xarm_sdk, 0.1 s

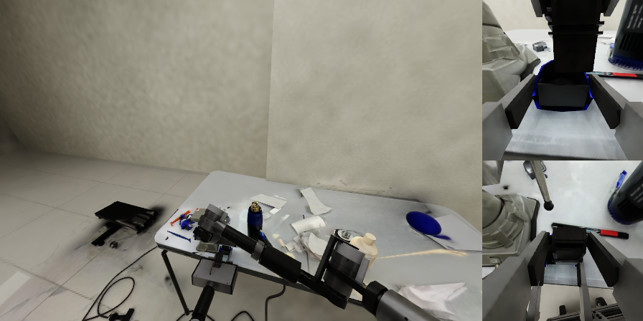R 616 92 83, 58 -12 -81, -19 -98 1, 33. L 605 101 23, 96 -19 -20, -19 -98 0, 45. Base. Camera 130 0 703, 90 4 -44, 3 -100 -3
right.set_servo_cartesian([616.1, 92.1, 83.2, 179.4, -36.3, -10.8])
right.set_gripper_position(340)
left.set_servo_cartesian([605.4, 100.7, 22.9, 179.8, -78.6, -11.0])
left.set_gripper_position(469)
base.move(0.0, 0.0, 0.0)

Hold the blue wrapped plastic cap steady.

right.set_servo_cartesian([616.1, 92.1, 83.2, 179.4, -36.2, -10.8])
right.set_gripper_position(234)
left.set_gripper_position(394)
